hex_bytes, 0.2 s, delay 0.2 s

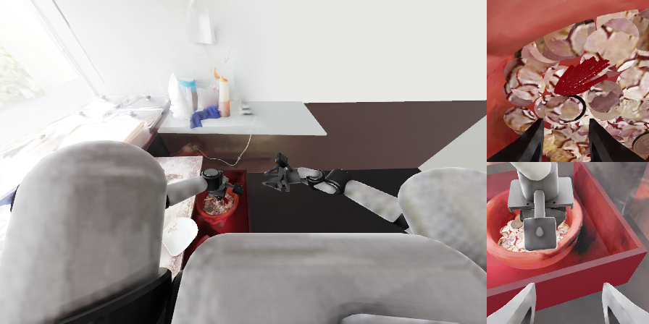R 96 477 371, -87 44 22, 25 1 97, 45. L -114 630 380, -7 100 1, -18 0 -98, 31. Base. Camera 513, 0 71 70, 100 0 0

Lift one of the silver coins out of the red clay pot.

8008008008008008007C981F7D87F681F806804A99800800800
